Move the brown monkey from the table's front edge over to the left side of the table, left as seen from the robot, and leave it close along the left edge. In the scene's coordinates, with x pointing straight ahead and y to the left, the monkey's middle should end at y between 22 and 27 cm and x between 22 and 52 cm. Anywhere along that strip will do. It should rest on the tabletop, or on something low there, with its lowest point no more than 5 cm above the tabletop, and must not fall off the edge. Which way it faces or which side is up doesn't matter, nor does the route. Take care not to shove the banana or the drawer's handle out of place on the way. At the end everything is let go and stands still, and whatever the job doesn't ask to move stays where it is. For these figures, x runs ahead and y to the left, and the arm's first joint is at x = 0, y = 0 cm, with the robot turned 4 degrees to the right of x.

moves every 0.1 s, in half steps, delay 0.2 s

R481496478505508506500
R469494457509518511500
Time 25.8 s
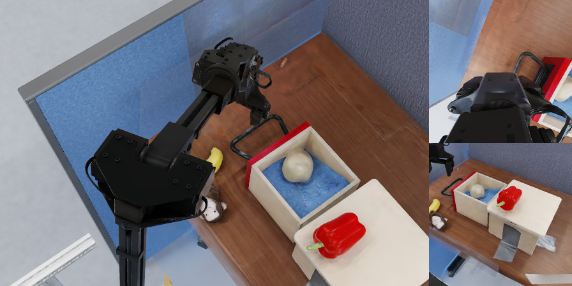C563 R508693367504599515414496551056

R458494433516532521500
R457494421524542529500
R471506408523546531500
R490514406525546530500
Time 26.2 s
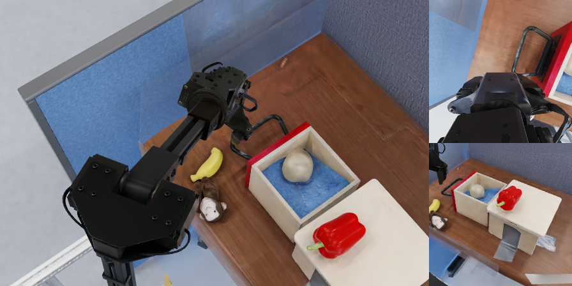C563 R499692358494597522423481561056

R502528413516536521500
R510536421510526513500
R511532442505514506500
R511528457500510500500
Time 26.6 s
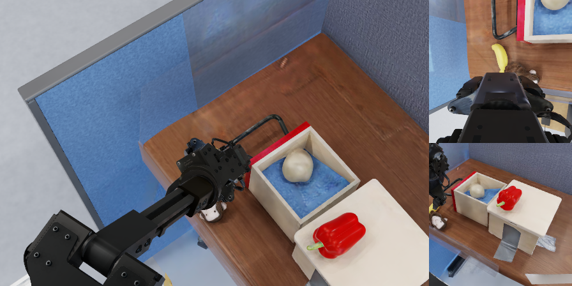C563 R495696340482591539447458574056

R509514481
R507506490
R508502498
R507502497
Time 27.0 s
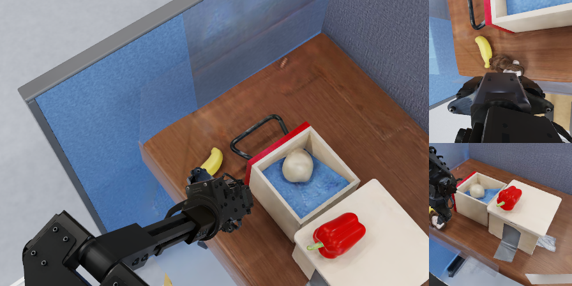C563 R496700334482590540452456576056

R505502497
R506502499
R505502497
R505502497
R506502499
R506502499
R505502497
R505502497
R506502499
R506502499
R506502499
R506502499
R506502499
R507502497
R505502497
R504502498
R504502498
R504502498
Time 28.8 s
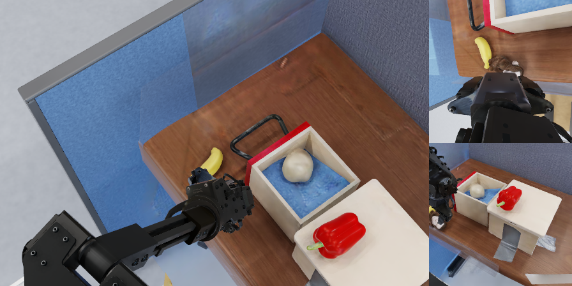C563 R496700334483590541452456576056

R504502498
R504502500
R504502498
R504508498503502497500
R504514500504502494500
R502514499
R499514498503502497500
R501518497502502495500
R500518496
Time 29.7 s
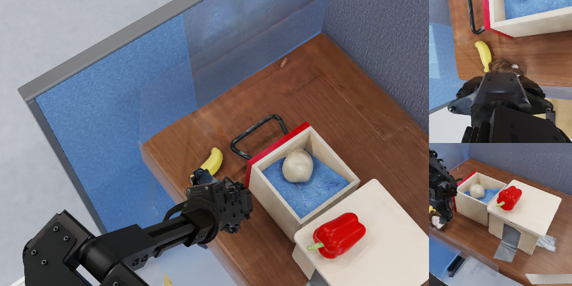C563 R497701334487589544451455575056

R499516498
R499518498499500498500
R498518496
R497520495
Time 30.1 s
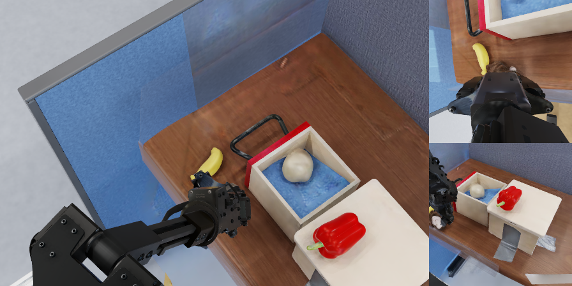C563 R498703334490588546451455575056

R500520496
R498518496
R498518496
R498520496
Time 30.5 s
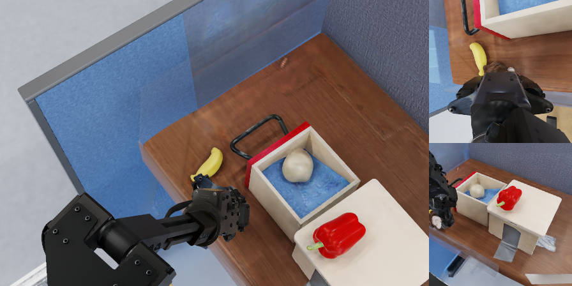C563 R498706334490588546451455575056

R497518495
R499518494
R500520496
R500518496
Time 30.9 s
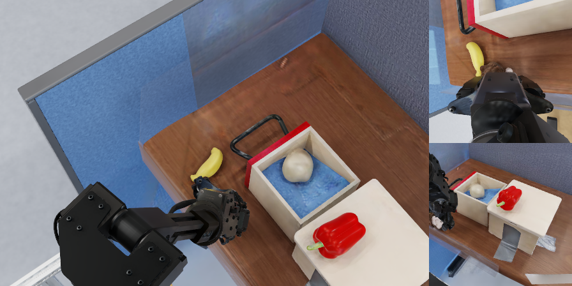C563 R498708335490588547451455575056

R497520495
R500520496
R498520492
R499518494
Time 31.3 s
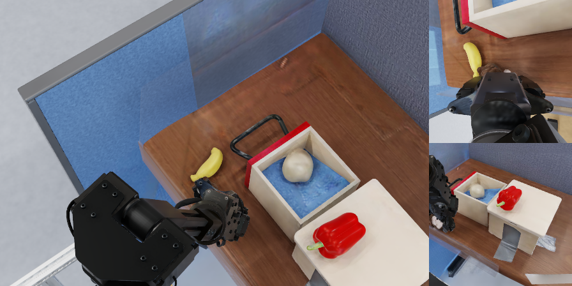C563 R498711335490588547451455574056

R500500500500500500500
R500500500500500500500
hold
hold
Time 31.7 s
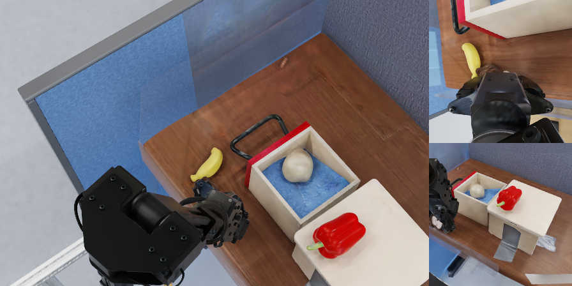C563 R498711335490587548451454574056

R499502498500498500494
R499502498500500500494
R499502498498500501488
R499502498498500501488
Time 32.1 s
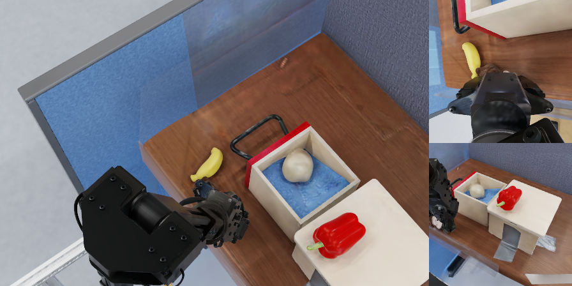C563 R498711335490587548451454574053

R499502498498500501488
R499502498498500501488
R497486499499498498488
R498470501499498498488
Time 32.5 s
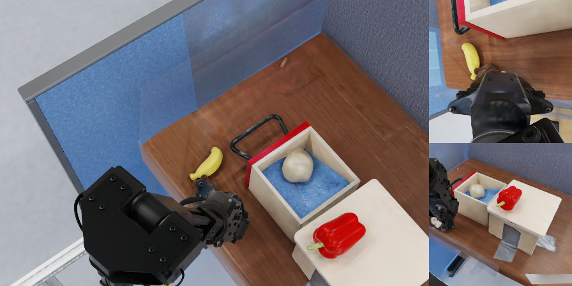C563 R498711335490587548452454574035

R496454506501498497488
R495446509501498497494
R492448512502496499494
R491454515504496498494
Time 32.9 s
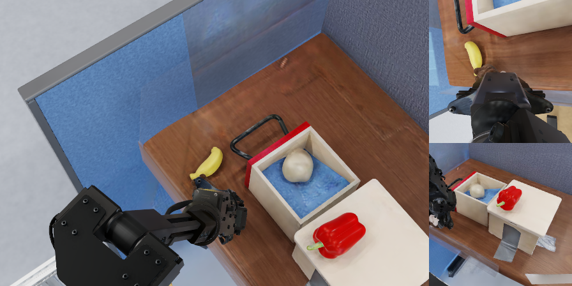C563 R497705334491589545453456577034

R496474511502496499504
R498490505
hold
hold
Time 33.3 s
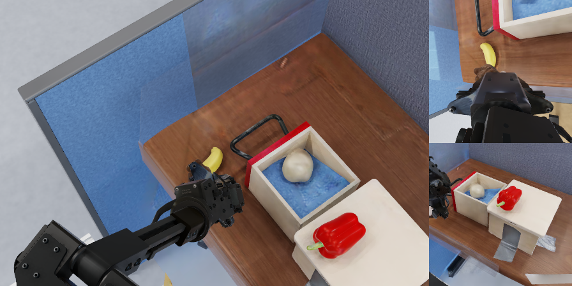C563 R496699336491588546452455575034

hold
R491502524500512500500
R480506549500526500500
R478506557501530497500
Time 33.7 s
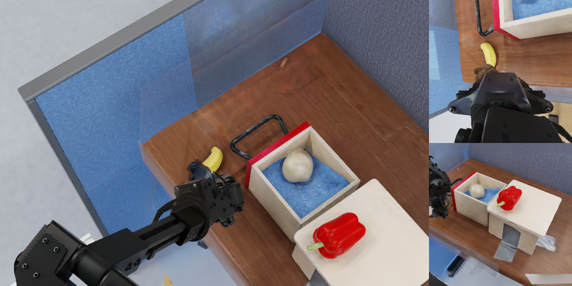C563 R495699337490588546454455576034

R477510550499532498500
R480510547501532497500
R479510545501530497500
R482510543500528500500
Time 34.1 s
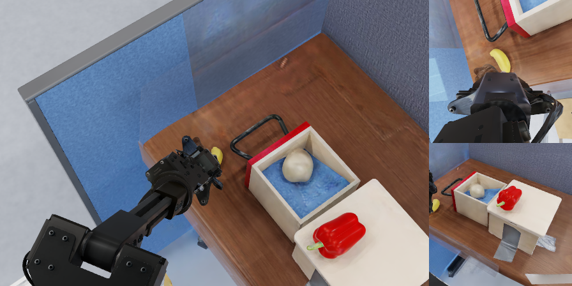C563 R492700347503588547476455586034

R487506534502516499500
R487510534502518499500
R490518546503532501500
R487528554500530500500
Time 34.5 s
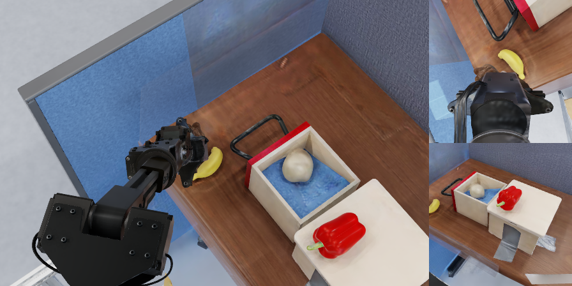C563 R489701354513588545494455589034

R492540539496518500500
R496548526495508498500
R499542512
R500534504
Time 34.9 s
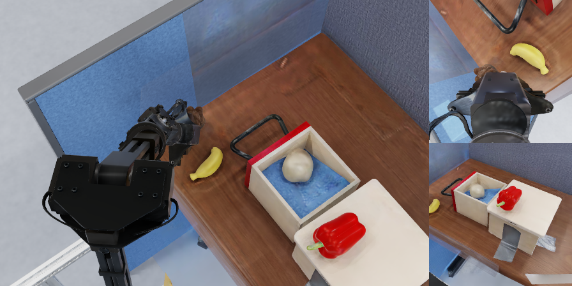C563 R488706364521587544511453588034

R500518500498500501522
R500508500499500503522
R498502501501498502514
hold
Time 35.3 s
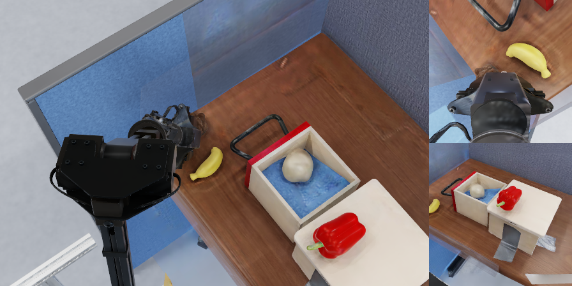C563 R488711364524588541512455589047

R498504501
R498504501
hold
R497488495
